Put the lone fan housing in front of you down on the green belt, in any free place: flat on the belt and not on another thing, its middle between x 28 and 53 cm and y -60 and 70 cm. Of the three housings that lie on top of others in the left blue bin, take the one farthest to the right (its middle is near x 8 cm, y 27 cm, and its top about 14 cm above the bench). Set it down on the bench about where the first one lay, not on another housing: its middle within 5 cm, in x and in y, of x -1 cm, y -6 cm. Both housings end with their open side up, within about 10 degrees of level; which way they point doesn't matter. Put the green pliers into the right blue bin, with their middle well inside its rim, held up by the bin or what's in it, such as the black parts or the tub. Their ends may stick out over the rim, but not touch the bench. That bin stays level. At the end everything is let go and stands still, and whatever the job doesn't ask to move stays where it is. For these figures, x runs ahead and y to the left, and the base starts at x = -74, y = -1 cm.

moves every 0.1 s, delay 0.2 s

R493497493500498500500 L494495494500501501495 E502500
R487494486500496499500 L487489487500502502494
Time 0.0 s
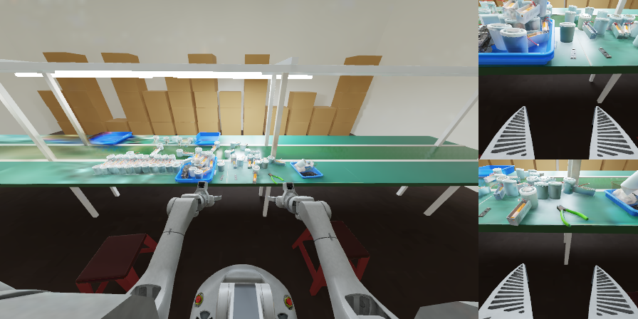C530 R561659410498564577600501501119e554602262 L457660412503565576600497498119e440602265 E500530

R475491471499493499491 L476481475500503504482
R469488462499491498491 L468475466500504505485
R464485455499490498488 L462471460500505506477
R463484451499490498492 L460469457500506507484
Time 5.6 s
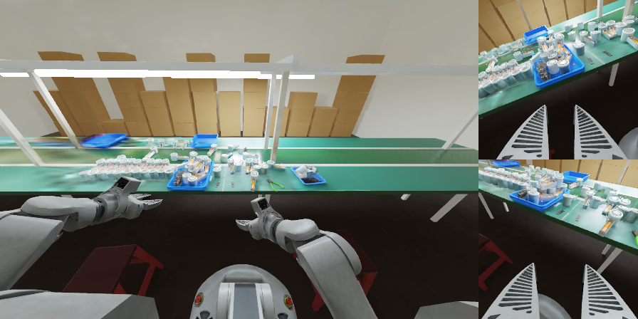C530 R508635354466565568587494549087e557603225 L406616363505563577593525474049e398579219 E500530

Re506501502 B521493501
Re506501502 B521493500
Re506501502 B521493500
Re506501502 B521493500
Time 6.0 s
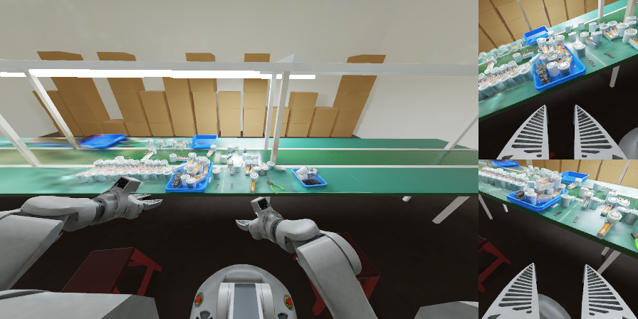C531 R507636353467565568588494548087e555605224 L406617364506563577593525473049e396581220 E500530

Re506501502 B520493501
Re506501502 B520493501
Re506501502 B520493501
Re506501502 B520493500
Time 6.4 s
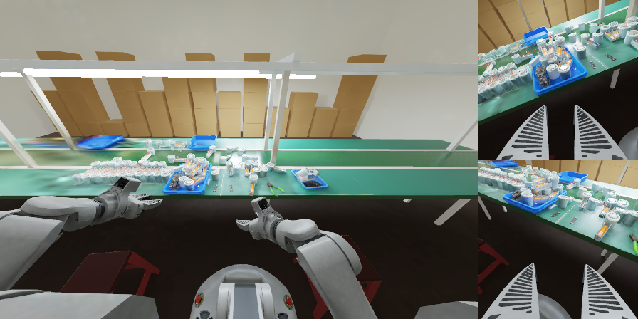C530 R507634353467565568587494548087e555603224 L406615363505563577593525473049e396579219 E500530

Re506501502 B521494500
Re506501502 B521494501
Re506501502 B521494501
Re506501502 B521493501
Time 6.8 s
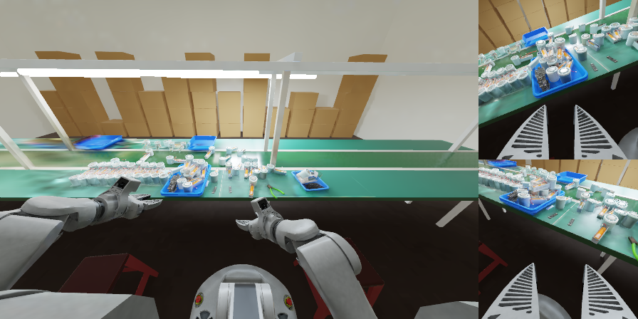C530 R511636356467565568587494548087e559605227 L409618366505563577593525474049e400581222 E500530

Re506501502 B521493501
Re506501502 B520493500
Re506501502 B520493500
Re506501502 B520493501
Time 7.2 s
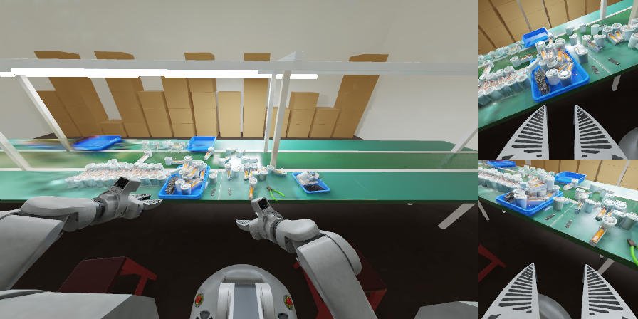C530 R510635353466565568587494549087e559604224 L408616362505563577593525474049e400580218 E500530

Re506501502 B521493501
Re506501502 B521493501
Re506501502 B521493500
Re506501502 B521494500
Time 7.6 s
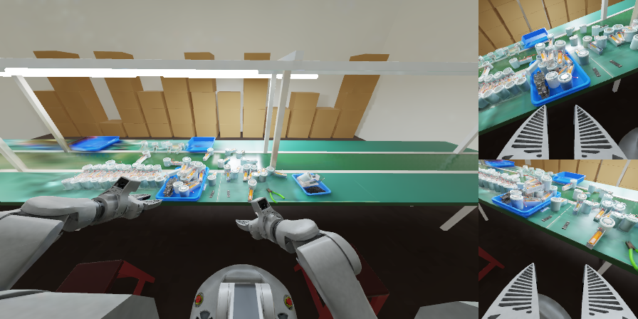C530 R509636354466565568587494549087e558605225 L408617363505563577593525474049e399581219 E500530

Re506501502 B521494501
Re506501502 B521494501
Re506501502 B520493500
Re506501502 B520493500
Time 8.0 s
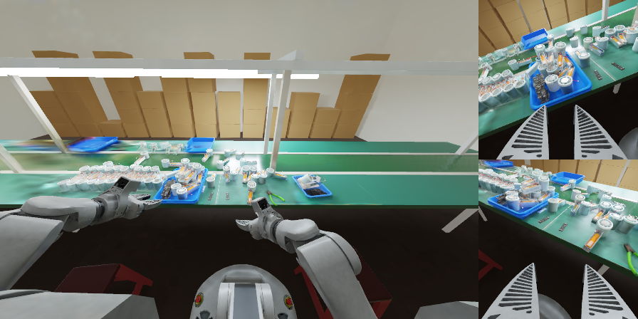C530 R508640354467565568588494548087e555608225 L407621365506563577593525473049e396584221 E500530

Re506501502 B520493501
Re506501502 B521493501
Re506501502 B521493501
Re506501502 B521493501
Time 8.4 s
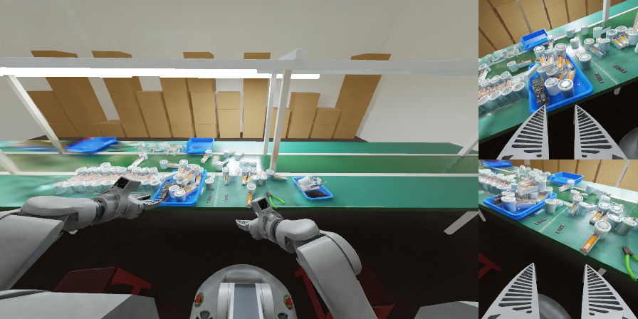C530 R508636353466565568587494549087e557604224 L406617362505563577593525474049e398580218 E500530

Re506501502 B521493500
Re506501502 B521493500
Re506501502 B521494500
Re506501502 B520494501
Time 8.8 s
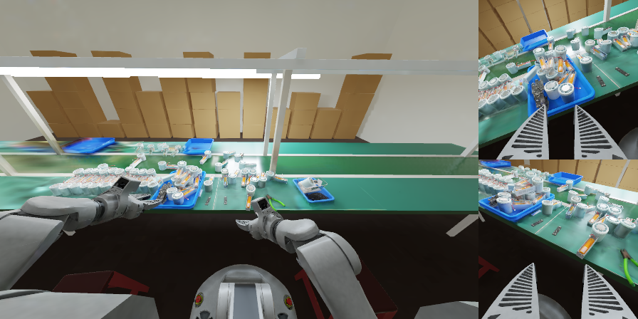C530 R511635353465565567586494550087e563604226 L410616361503563577594525476049e404580217 E500530

Re506501502 B520494501
Re506501502 B520493501
Re506501502 B520493500
Re506501502 B521493500
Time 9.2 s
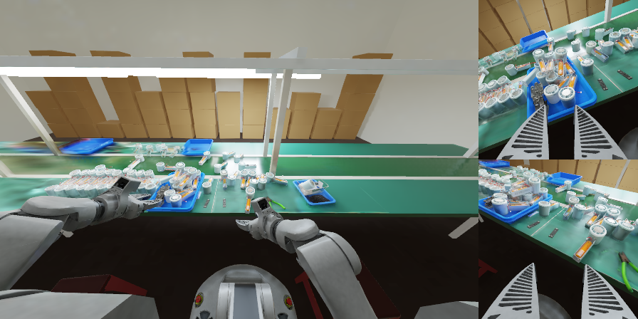C530 R508639355466565567587494549087e558607227 L406620363504563577594525475049e399583220 E500530

Re506501502 B521493501
Re506501502 B521493501
Re506501502 B521493500
Re506501502 B521493500
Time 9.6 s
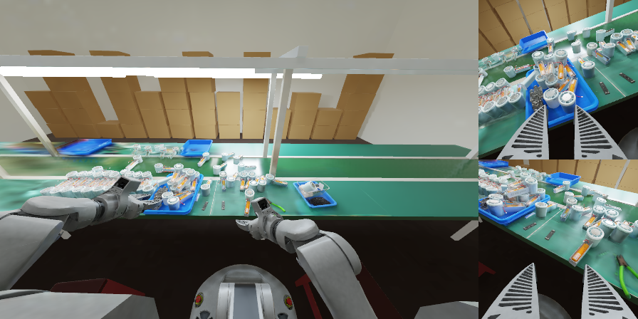C530 R508637353467565568587494548087e557606224 L407618363505563577593525474049e398582219 E500530

Re506501502 B521493501
Re506501502 B521494501
Re506501502 B520494501
Re506501502 B520494501
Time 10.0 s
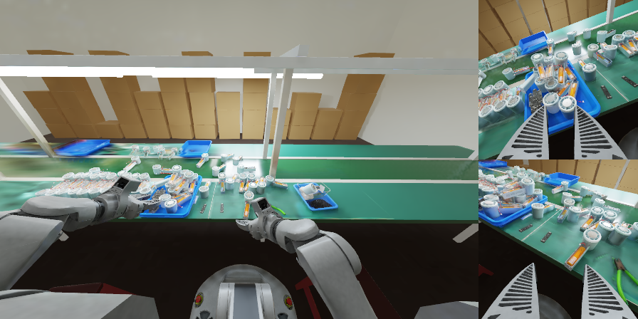C529 R510632356467565568587494548087e558600227 L409613366505563577593525473049e399576223 E500530

Re506501502 B520493500
Re506501502 B520493500
Re506501502 B521493501
Re506501502 B521493501
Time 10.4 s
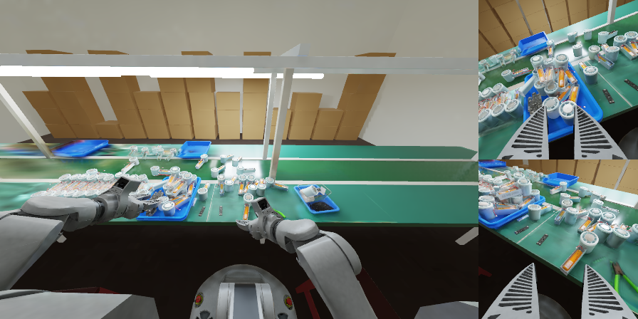C530 R511634357467565568587494548087e560603228 L410615366505563577593525474049e401579223 E500530

Re506501502 B521493500
Re506501502 B521493500
Re506501502 B521493501
Re506501502 B521493501
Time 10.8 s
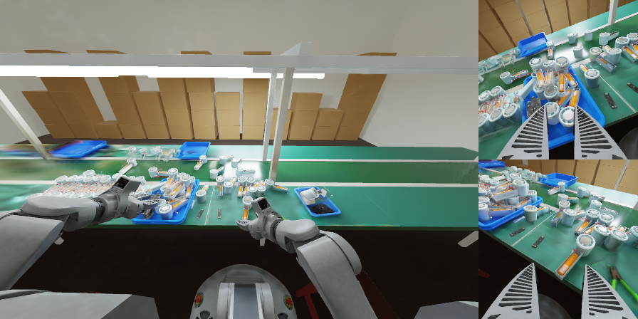C530 R513637352467565568587494548087e562605223 L412618362505563577593525474049e403581218 E500530

Re506501502 B521493501
Re506501502 B520494500
Re506501502 B520494500
Re506501502 B520494500
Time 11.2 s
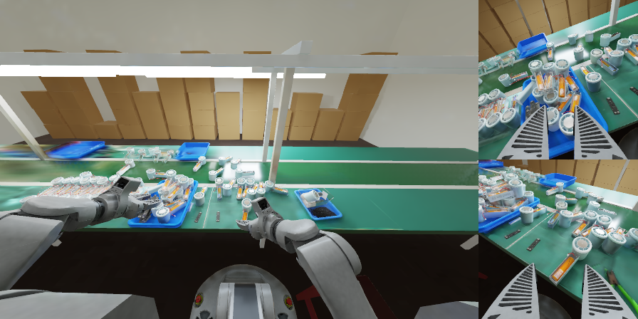C530 R509636354466565568587494549087e558604225 L407617363505563577593525474049e399580219 E500530

Re506501502 B520493501
Re506501502 B521493501
Re506501502 B521493501
Re506501502 B521493501
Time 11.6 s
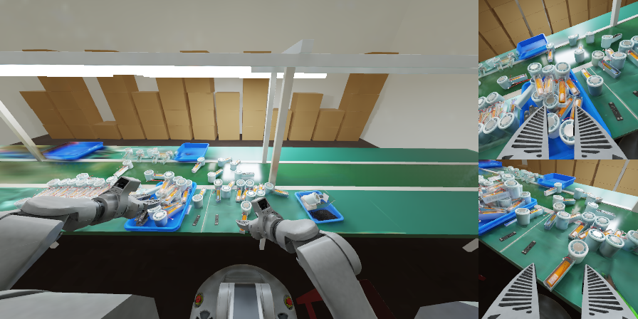C530 R508635354467565568587494548087e556604225 L407616364505563577593525473049e397580220 E500530

Re506501502 B521493500
Re506501502 B521493500
Re506501502 B521493501
Re506501502 B521493501
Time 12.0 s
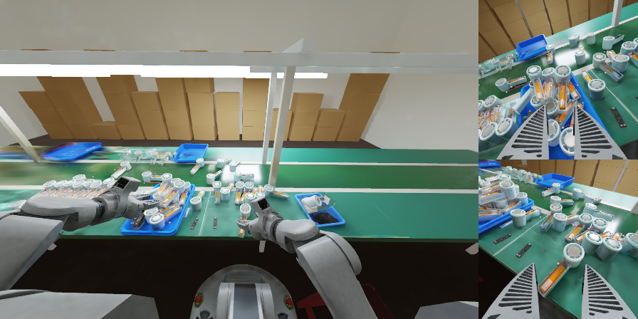C529 R506636354466565568587494549087e556604226 L405617363505563577593525474049e397580219 E500530

Re506501502 B520493501
Re506501502 B520494501
Re506501502 B520494500
Re506501502 B520494500
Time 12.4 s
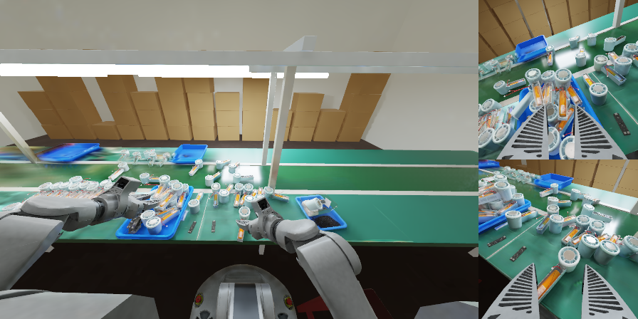C530 R510636353466565568587494549087e559604224 L409617362505563577593525474049e400580218 E500530

Re506501502 B521493501
Re506501502 B521493501
Re506501502 B516494500
Re506501502 B511496500
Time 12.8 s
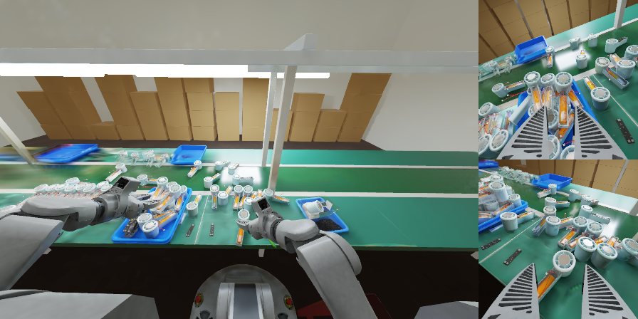C531 R506642353467565568587494548087e555611223 L405623362505563577593525474049e396586218 E500530

Re506501502 B507497500
Re506501502
Re506501502
Re506501502
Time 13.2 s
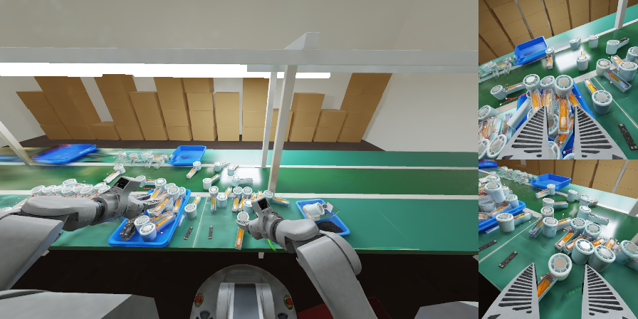C529 R510638358467565568587494548087e559606229 L409619368505563577593525474049e400582224 E500530

Re506501502
Re506501502
R498508506 L501510508
R495515511 L502519516499501499500
R493520517 L500526524499502498500
R491522520501500500500 L499530529500503498500
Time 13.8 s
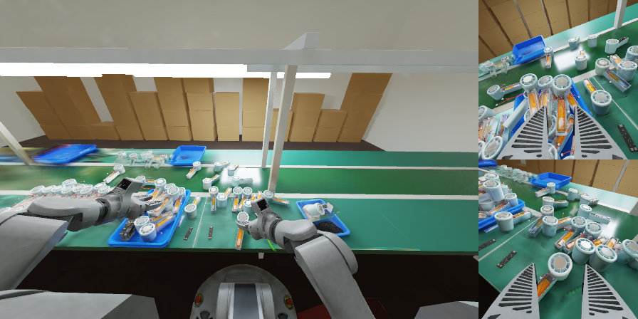C529 R510641359467566568587494548087e558606229 L410622369506564577593524472049e400583225 E500530

R489519517 L498525525
R488515513 L497518520
R489511510e488499504 L498514516
R490509508e488499503 L498512513
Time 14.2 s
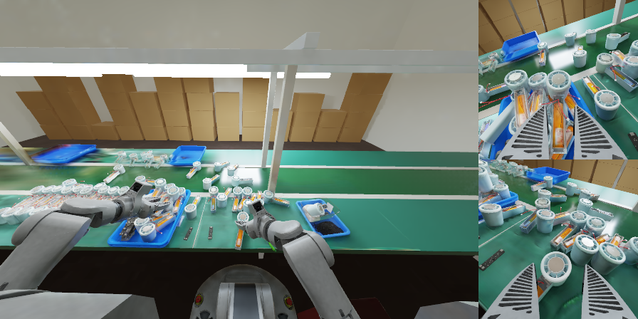C529 R509650365469566568588492548087e555606231 L412634378511565575593521469049e399585232 E500530

R499504507 L498506508
R503501504 L498501504
R504499504501501499460 L498500502500500500460
R505499504501501499460 L498500502500500500460
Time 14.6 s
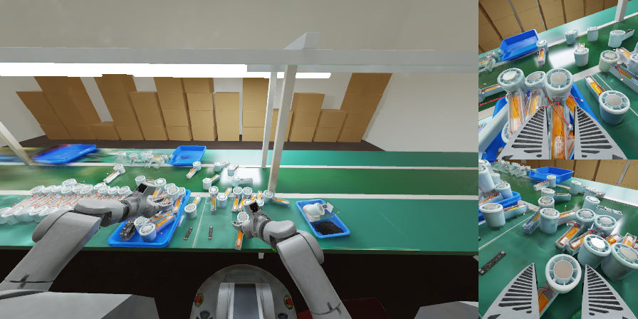C529 R504653367466566567587495549087e552606231 L412638382511564576593521469049e400586235 E500530

R504499503501501499460 L499499501500500500472
R504499503501501499460 L500500500500500500475
R503499502500500499460 L500500500500500500475
R502500501500500499460 L500500500500500500475
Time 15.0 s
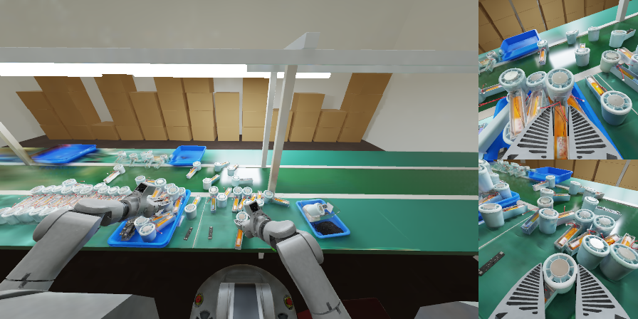C529 R505653368467566568587494548059e552606232 L411638382510564576593521469027e400586235 E500530

R502489504 L501493500
R501479506 L502487499
R499466509 L502481499
R499460510 L504479498
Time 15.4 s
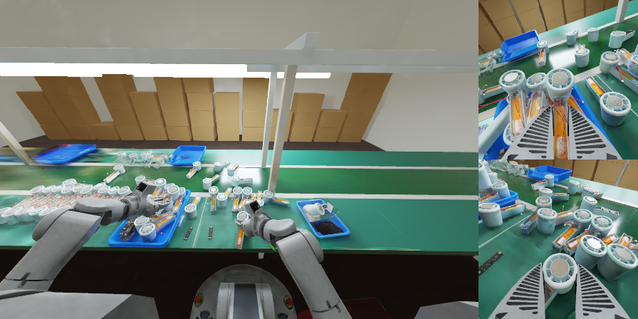C529 R506651368468566568587493548059e552606233 L411636382510564576593521469027e399586236 E500530

R500466510 L503482499
R501475508 L503488499
R497487503 L502494499
R494495500 L501498499
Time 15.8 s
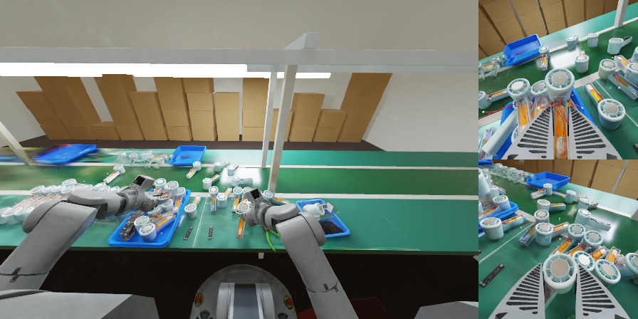C529 R507639371468566568587492548059e551607241 L412629382510564576593522470027e398585237 E500530

R497499500
hold
hold
hold
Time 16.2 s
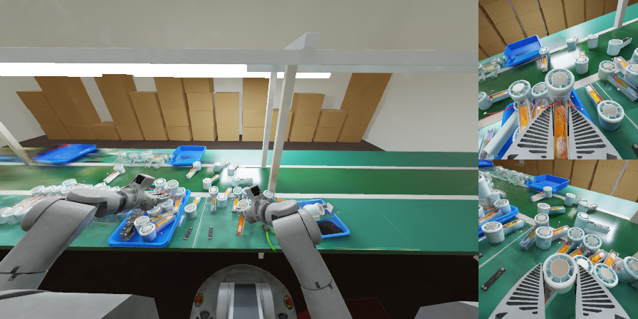C529 R506637372468566568587493548059e547606241 L412628382510564576593522469027e398585237 E500530

hold
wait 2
R510496502501502501490 L505501499
R520493504501505501490 L510502498499501499490
R537487506503509502490 L519503497499501498490
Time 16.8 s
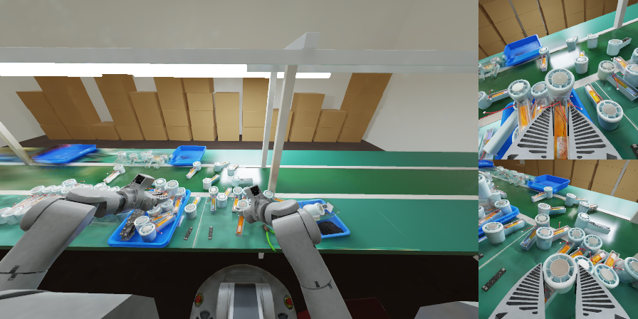C529 R506636372468566568588493548059e547606241 L413628382510564576593521469027e398585237 E500530

R549483508504512502490 L525503496499501498490
R557482510504515502490e483493486 L532504495499501497490
R561482513504516503490e478492490 L537504494499502497490
R559487514502512503490 L541504493499502496490
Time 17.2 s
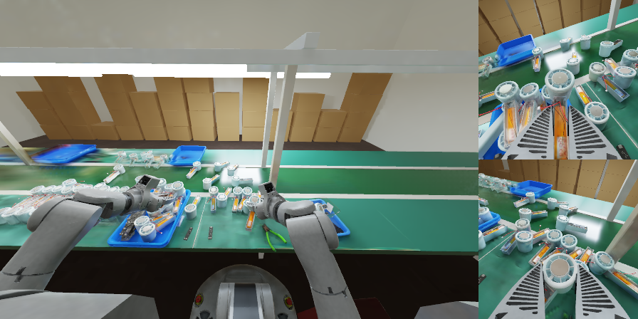C529 R520632375475563574593493537059e547606239 L420628380513565575593519468027e399586238 E500530

R561490516499509501490 L541504492499502496490
R562491521498508500490 L541504491499502496490
R562493524499508499490 L541504490499502497490
R560495524498508500490 L541505489499501497490
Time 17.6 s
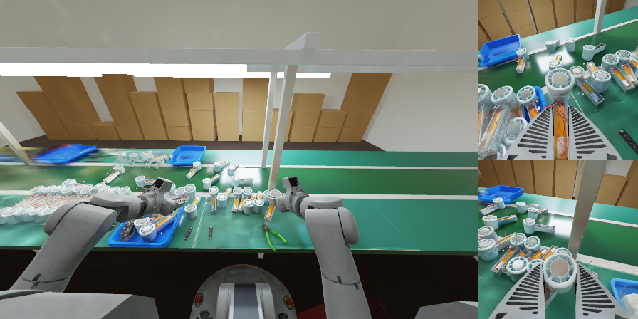C529 R549627381489561578598495518059e544605244 L438630376520566573592512464027e404591239 E500530

R562496524498508500490e508497544 L540505489499501497490
R559496528498507500490 L538505488499501498490
R559496530498507499490 L537505486499500498490
R556498538499509499490 L537506485499500498490
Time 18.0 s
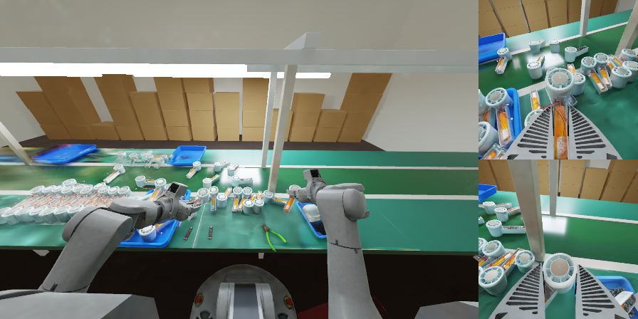C529 R573626388497564577600496507059e547606259 L454632372525566571592508461027e409595239 E500530

R549500546499511500490 L537507484499501497490e512506492
R530503558500510501490e478469557 L537507483e512505491
R515504566501509502490e471461557 L538507483499501498490
R503506570502509503490 L538509484499502497490
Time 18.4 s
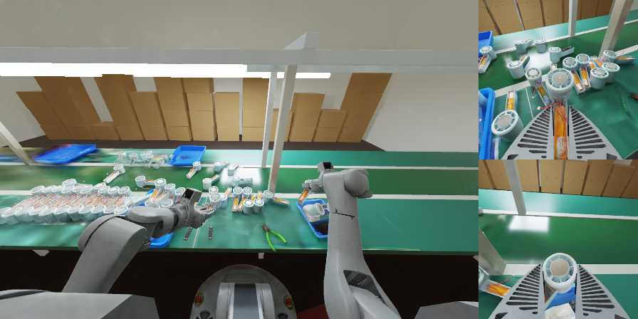C529 R601628404512567573599493490059e551599281 L472634365528566570591504459027e416599237 E500530

R497505573503508504490 L536512484499501497490
R492511570503506504490 L527518489
R494517566503505503490 L519525492
R493524548503502503490e520480524 L511527494
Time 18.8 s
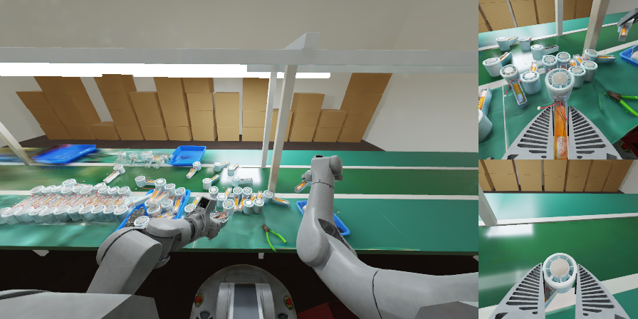C529 R610635428524568569596492474059e543583301 L488638358533566568590500457027e421601234 E500530

R492526533503499503490e524495512 L507525496
R503528514 L503520498
R500522510502500503490 L502517498
R496515508503500503490 L501514499
